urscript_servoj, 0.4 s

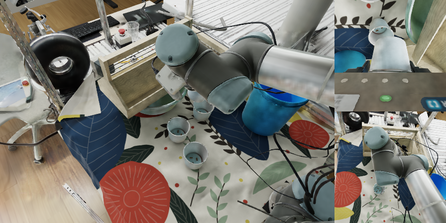R joints 6 -100 115 -115 -124 -83, 443 -25 190, 20 -56 -80, 97 2 23, 80. Camera 130 399 705, 47 -40 -79, -63 -77 1
servoj([0.1114, -1.7531, 1.9984, -1.9987, -2.1714, -1.4539])
rq_move(71)

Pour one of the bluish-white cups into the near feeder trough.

servoj([-0.0957, -1.8259, 1.9312, -2.1347, -1.8372, -1.7614])
rq_move(166)
